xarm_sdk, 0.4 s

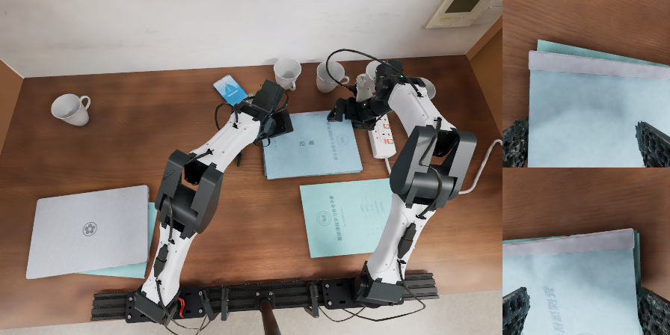R 495 -284 40, 24 35 -91, -11 -92 -38, 84. L 476 -64 40, 33 -31 -89, 10 -93 36, 84. Camera 66 25 789, 36 -2 -93, -6 -100 -1
right.set_servo_cartesian([495.0, -284.3, 40.4, -157.0, -10.4, -11.0])
right.set_gripper_position(792)
left.set_servo_cartesian([476.2, -64.5, 39.6, 157.8, -16.2, 12.7])
left.set_gripper_position(793)

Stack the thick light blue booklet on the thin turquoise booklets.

right.set_servo_cartesian([490.7, -305.0, 63.0, -156.1, -10.1, -10.7])
right.set_gripper_position(790)
left.set_servo_cartesian([481.3, -55.1, 63.4, 155.7, -17.5, 12.2])
left.set_gripper_position(788)
